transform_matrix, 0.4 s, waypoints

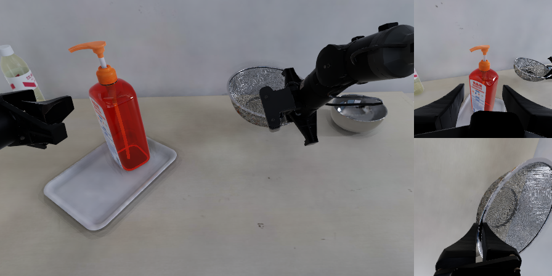R 479 -195 102, 53 12 -84, 82 18 55, 8. L 315 213 258, 95 -26 -19, -26 -97 0, 61. Camera 4 -27 457, 75 2 -66, 1 -100 -2
right matrix: -0.214 0.818 0.533 0.479 0.977 0.179 0.117 -0.195 0.000 0.546 -0.838 0.102; gripper: 0.008
left matrix: 0.185 -0.262 0.947 0.315 -0.049 -0.965 -0.257 0.213 0.982 0.001 -0.191 0.258; gripper: 0.061

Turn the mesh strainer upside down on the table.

right matrix: -0.039 0.728 0.684 0.488 0.981 -0.102 0.165 -0.193 0.190 0.678 -0.710 0.143; gripper: 0.000
left matrix: 0.185 -0.263 0.947 0.315 -0.050 -0.965 -0.258 0.213 0.982 0.001 -0.191 0.258; gripper: 0.062
